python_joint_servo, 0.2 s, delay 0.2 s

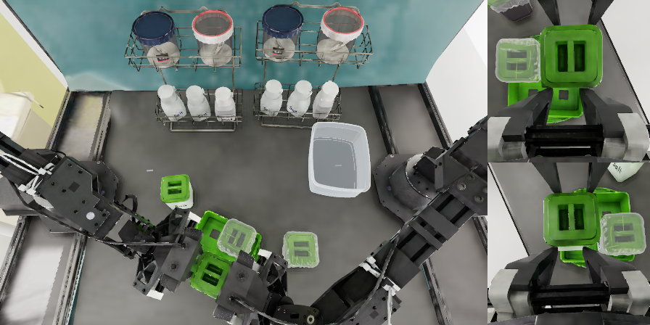R joints 40 26 -7 -45 59 84, -239 27 144, 27 61 -74, 91 -41 0, 30. L joints -31 -5 33 11 30 -14, -194 101 138, -19 -51 -84, -91 41 -4, 33. Camera -258 -1 701, 45 0 -89, -2 -100 -1
right.servo_j([0.700, 0.457, -0.114, -0.780, 1.024, 1.465])
right.gripper.move(0.030)
left.servo_j([-0.539, -0.088, 0.578, 0.190, 0.530, -0.237])
left.gripper.move(0.033)

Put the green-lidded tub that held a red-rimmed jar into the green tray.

right.servo_j([0.681, 0.439, -0.046, -0.819, 1.000, 1.503])
right.gripper.move(0.029)
left.servo_j([-0.515, -0.045, 0.585, 0.175, 0.486, -0.211])
left.gripper.move(0.032)
